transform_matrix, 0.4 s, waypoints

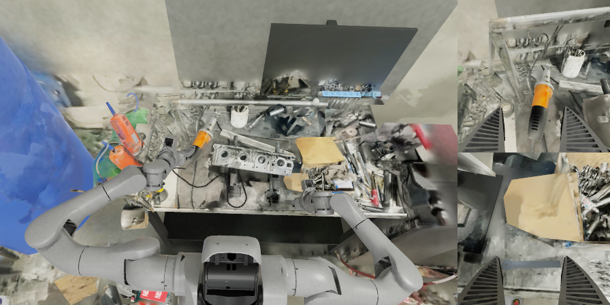R 409 -325 15, 38 3 -93, 8 -100 0, 103. L 571 219 226, 77 -13 -62, -17 -99 0, 95. Camera -110 16 1275, 53 0 -85, 3 -100 2
right matrix: 0.923 0.078 0.376 0.409 0.072 -0.997 0.030 -0.325 0.377 -0.001 -0.926 0.015; gripper: 0.103
left matrix: 0.615 -0.169 0.770 0.571 -0.105 -0.986 -0.132 0.219 0.782 0.000 -0.624 0.226; gripper: 0.095

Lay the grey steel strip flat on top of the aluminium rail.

right matrix: 0.923 0.083 0.375 0.408 0.077 -0.997 0.030 -0.324 0.376 0.001 -0.926 0.014; gripper: 0.098
left matrix: 0.615 -0.169 0.770 0.571 -0.106 -0.986 -0.132 0.219 0.782 0.000 -0.624 0.226; gripper: 0.096
